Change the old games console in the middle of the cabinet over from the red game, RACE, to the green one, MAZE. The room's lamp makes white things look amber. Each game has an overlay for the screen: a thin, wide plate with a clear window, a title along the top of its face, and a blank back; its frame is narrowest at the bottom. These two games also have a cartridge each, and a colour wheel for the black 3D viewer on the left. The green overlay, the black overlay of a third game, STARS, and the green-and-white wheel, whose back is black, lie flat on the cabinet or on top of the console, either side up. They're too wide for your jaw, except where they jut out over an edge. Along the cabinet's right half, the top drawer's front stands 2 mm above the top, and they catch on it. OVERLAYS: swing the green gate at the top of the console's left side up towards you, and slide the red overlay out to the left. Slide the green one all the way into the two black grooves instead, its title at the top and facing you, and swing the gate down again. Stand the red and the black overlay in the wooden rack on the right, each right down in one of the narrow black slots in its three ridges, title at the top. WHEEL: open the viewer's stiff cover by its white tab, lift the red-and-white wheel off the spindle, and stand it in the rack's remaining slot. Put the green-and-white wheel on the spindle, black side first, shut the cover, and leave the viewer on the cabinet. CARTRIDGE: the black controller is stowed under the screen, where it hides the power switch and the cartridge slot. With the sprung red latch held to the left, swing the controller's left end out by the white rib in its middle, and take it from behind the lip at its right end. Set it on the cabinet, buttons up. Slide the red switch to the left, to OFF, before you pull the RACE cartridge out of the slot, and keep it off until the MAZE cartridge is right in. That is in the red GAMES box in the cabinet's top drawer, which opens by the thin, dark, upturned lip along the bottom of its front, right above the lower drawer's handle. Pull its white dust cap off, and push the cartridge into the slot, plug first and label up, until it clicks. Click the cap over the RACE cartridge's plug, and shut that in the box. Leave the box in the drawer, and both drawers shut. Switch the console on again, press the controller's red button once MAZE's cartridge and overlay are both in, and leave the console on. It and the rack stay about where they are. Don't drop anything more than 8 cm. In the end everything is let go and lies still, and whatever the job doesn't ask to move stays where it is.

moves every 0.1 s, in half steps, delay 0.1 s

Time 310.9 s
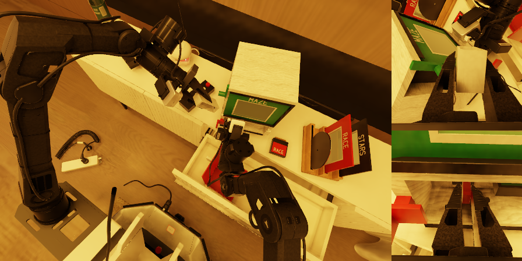C567 R536650323525523594597500474008 L508606312577549459437571468022

R512500497
R499502498500500500517
R490504499498500501517
R486498478494500502513
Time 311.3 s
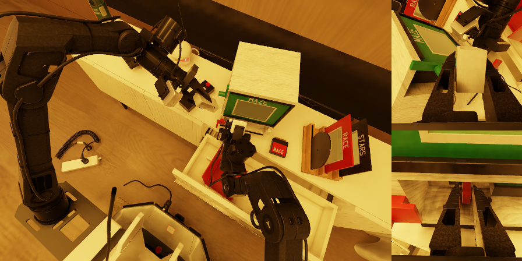C567 R536650323525523594597500475022 L508606312577549459437571468022

R483488456491500501500
R500482445488500503500
R518474452489500505500
R524474467492502503500
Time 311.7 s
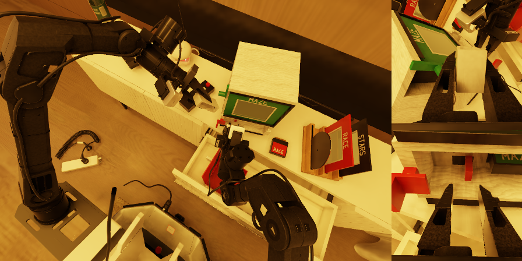C567 R534650314523531592597500476024 L508606312577549459437571468022

R533482481497502499540
R536490488500502500540
R538496489500502500528
R532496491500502500508
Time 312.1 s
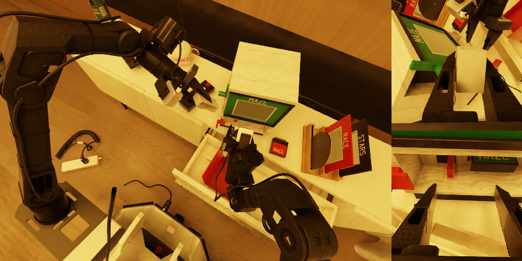C567 R540648311524533591597499475064 L508606312577549459437571468022

R526496492
R522496493
R520496494
R520496494
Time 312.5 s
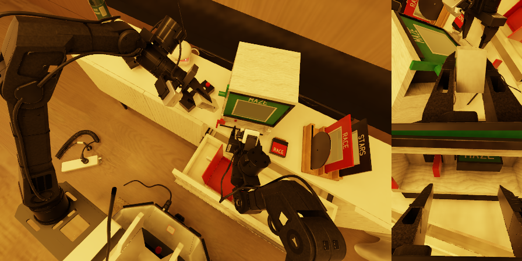C567 R543648310524533591597499475065 L508606312577549459437571468022

R521496496
R516498495
R509498496
R505498497
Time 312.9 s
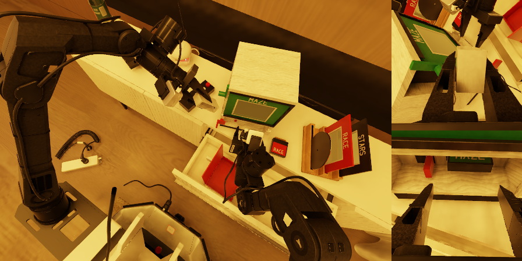C567 R545647310524533591597499474065 L508606312577549459437571468022

R504498499
R504498499
R504498499
R504498499
R504498499
R503498498
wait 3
R503504479486500507511
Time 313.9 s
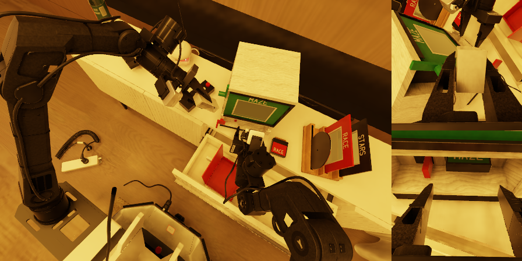C567 R546647310525533591597499474065 L508606312577549459437571468022

R507508460471500514511
R513500451467502515506
R520490453470504513500
R525490455471506510500
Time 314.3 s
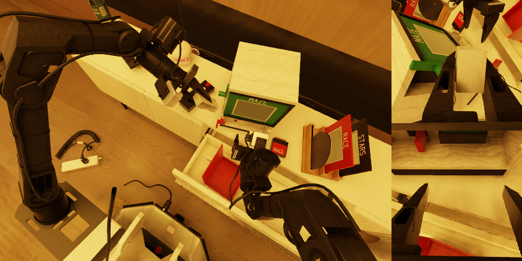C567 R546650302520552583596504474076 L508606312577549459437571468022

R532492455469508511500
R542488462468508509500
R549484472469508508500
R561478486471510507500
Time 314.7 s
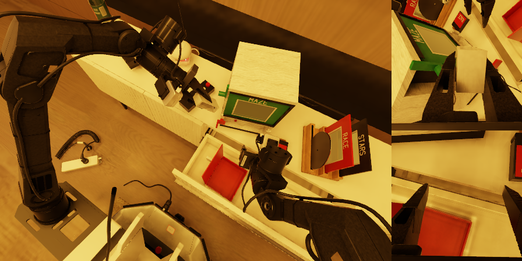C567 R552652292519572566595504468076 L508606312577549459437571468022

R569478492469512504500
R571478506473510503500
R562482517478506503500
R551490519482504502500
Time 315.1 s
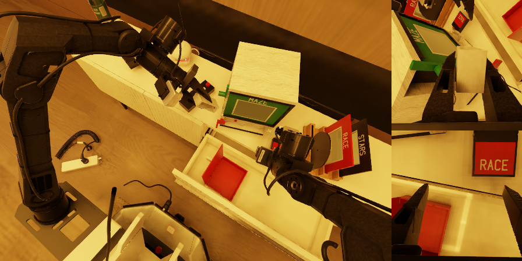C567 R563648291519585549593501462076 L508606312577549459437571468022

R535500513485502503500
R527508511486500504500
R520508513488498503500
R519510514489498502500
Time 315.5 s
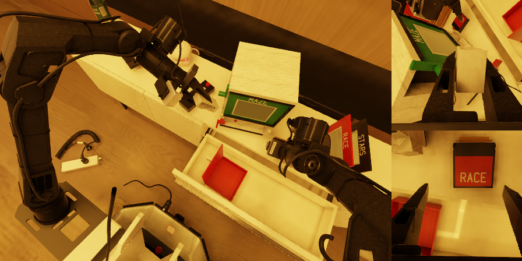C567 R571647293517590539592499461076 L508606312577549459437571468022

R513510513491498504500
R512510511491498504500
R513510508491498504500
R514510510491498504500
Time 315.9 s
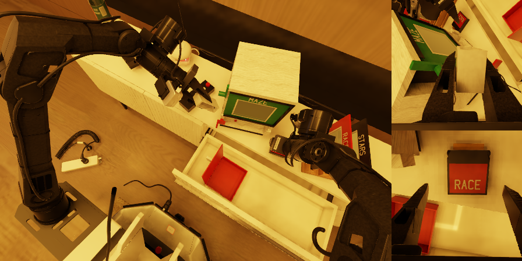C567 R573647295514593534593500463076 L508606312577549459437571468022

R510508508494498502500
R506508506
R500508500
R500504500
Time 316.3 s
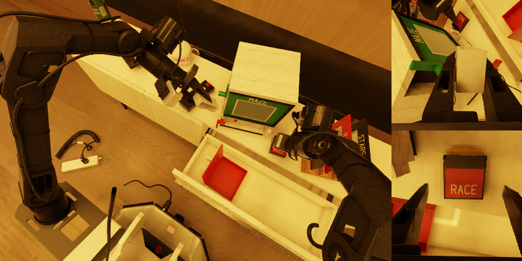C567 R574648296513594532593499463076 L508606312577549459437571468022

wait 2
R498514501492498503500 L504522481502508496490
R498524501484498505500 L505544461505518489490
R499534503483500507500 L505560446504524488490
R498542501484500505500 L512566449508520490490
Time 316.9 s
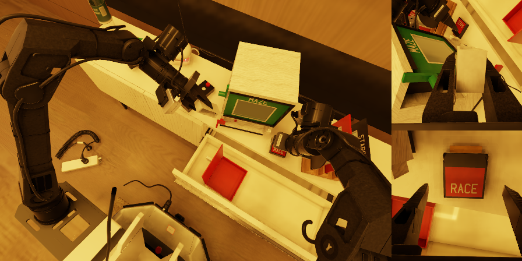C567 R574650296510596525593499464076 L509612307576546453440577477022

R498546501489500505500 L520566453511518488490
R498542501491500504500 L520558458511518488490
R499538498494500502500 L520560461508516490490
R498536501 L521562460504514488490
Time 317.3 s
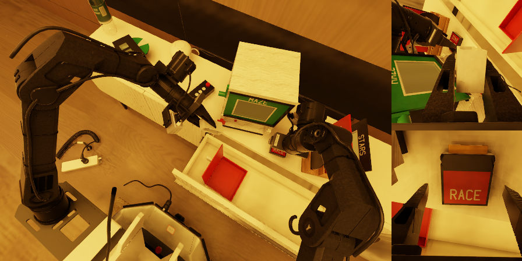C567 R574655297508598520593500464076 L512622300574544449444582490022

R498534497 L520566458504514488490
R499520498 L510544472501510494490
R499510496 L503518486
R499502498498500501460
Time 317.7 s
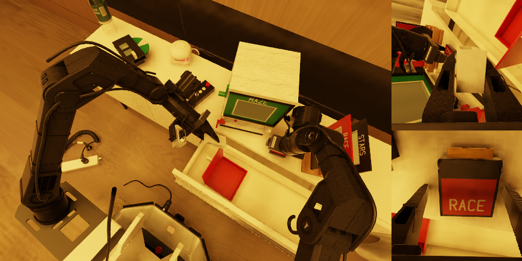C567 R574660296508598519593499464076 L515633294572541444448585495022

R499502498498500501460 L502494499
R501500502500500500460 L502494499
R500502500500500500460 L502494499
R500502500500500500460 L502496499
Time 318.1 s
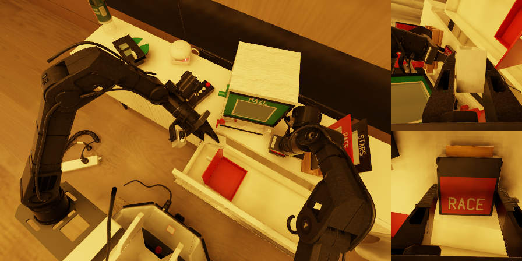C567 R574660296508598519593500464056 L515633294572541444448585495022

R500502500500500500460 L502494499
L501496502
L501496502
R494472492
R487444484
R488444486
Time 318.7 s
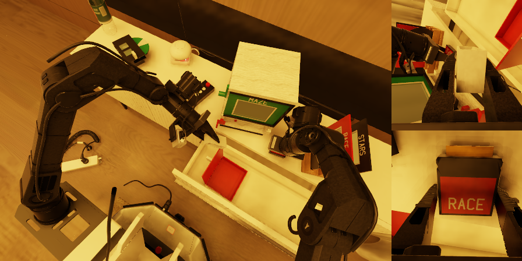C567 R573659294507598516593500464056 L515633294572540444449586495022

R481442479503498508490
R475444459498498516490
R479454457496498515490
R472454461498496516490
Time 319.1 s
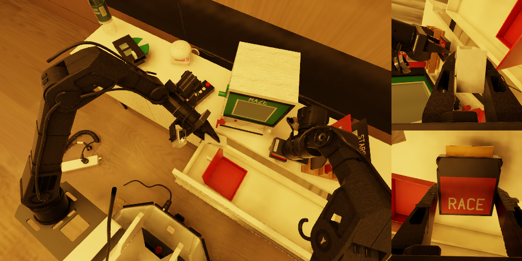C567 R569651289500599516594506465056 L516632294572540444449586495022

R458460458498494518490
R452464457498494518490
R445464464499490517490
R436466468501488516490
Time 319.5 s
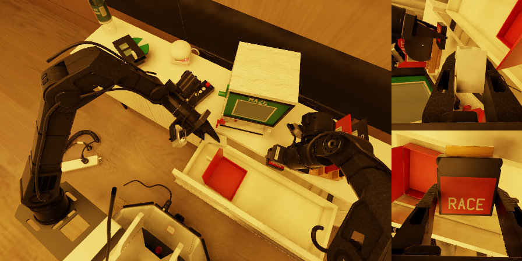C567 R561644280485598513593518468056 L516632294572540444449586495022

R436470473502488513490
R434472476502486513490
R427474481504486514490
R430476484503486512490
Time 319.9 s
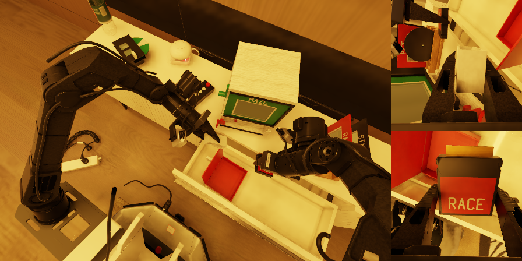C567 R548640275475596512593527476056 L516632294572540444449586495022

R427478484505486511490
R424478486505486511490
R426480486505486511490
R426480489505490511490
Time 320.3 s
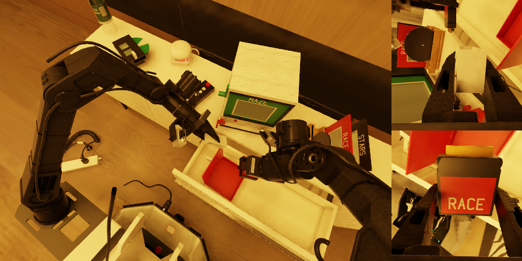C567 R535638273467594511593534485056 L516632294572540444449586495022

R423480489505492511490
R426480489503492512490
R431478493503496515490
R438480498503500515490
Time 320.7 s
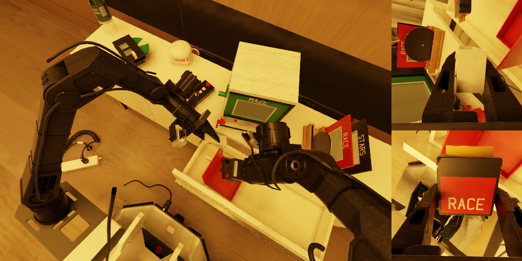C567 R522635271460591512590542487056 L516632294572540444449586495022

R447482499502500513490
R456486498501500512490
R473490499502500506490
R488496508
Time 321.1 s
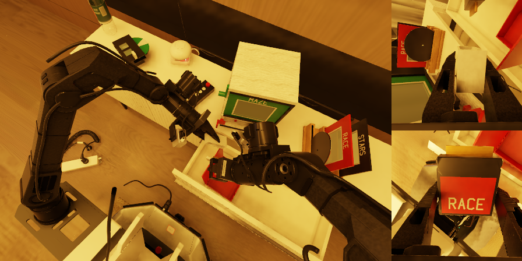C567 R514633271453588512587548486056 L516632294572540444449586495022

R497496517
R497498521
R498500518
R498502516498500501490
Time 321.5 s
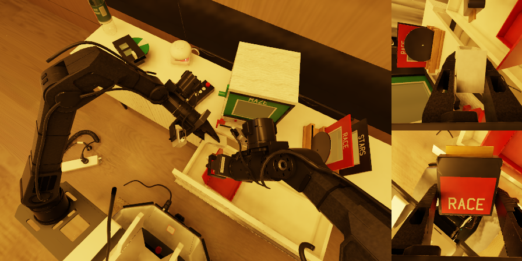C567 R514632274453587513586548486056 L516632294572540444449586495022

R499500517
R499500517
R501502512
R499502506
